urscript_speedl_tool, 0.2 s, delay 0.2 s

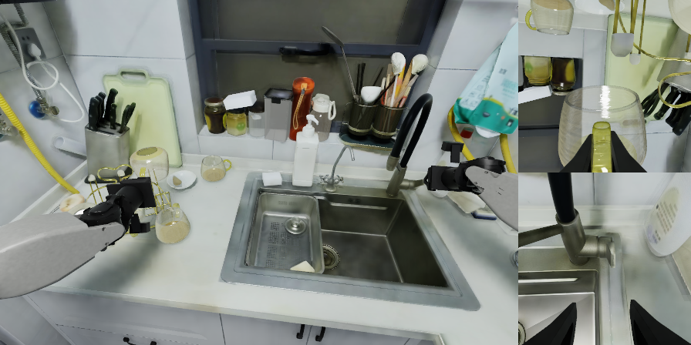R 539 475 620, 14 65 75, 99 -3 -16, 43. L -303 425 545, -4 25 97, -100 5 -5, 14. Base. Camera 637, 0 59 81, 100 -1 0

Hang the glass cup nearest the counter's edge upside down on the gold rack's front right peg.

speedl(in_tool([0.000, 0.000, 0.000, 0.00, 0.00, 0.00]), a=5) # right
rq_move(131) # right
speedl(in_tool([-0.007, 0.002, 0.001, 0.00, -0.03, 0.04]), a=5) # left
rq_move(255) # left
set_base([0.000, 0.000, 0.00])
